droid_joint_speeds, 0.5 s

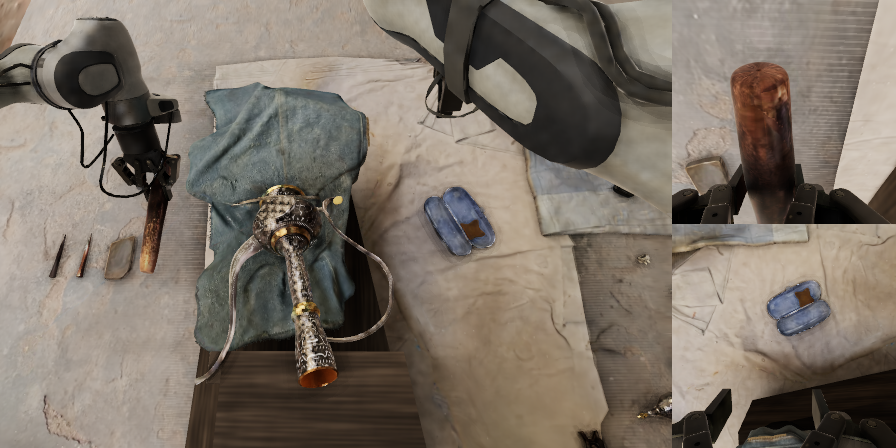R joints 11 6 4 -98 -4 102 107, 576 -342 386, -1 -8 -100, -100 1 1, 69. L joints -9 58 -17 -63 2 90 -25, 575 219 77, -52 -2 -85, 4 -100 0, 41. Camera 165 -211 872, 39 4 -92, 1 -100 -4

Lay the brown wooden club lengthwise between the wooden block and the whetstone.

[0.00, 0.00, 0.00, 0.00, 0.00, 0.00, 0.00, 0.21, -0.02, 0.12, 0.02, 0.07, 0.00, 0.04, 0.01, 1.00]
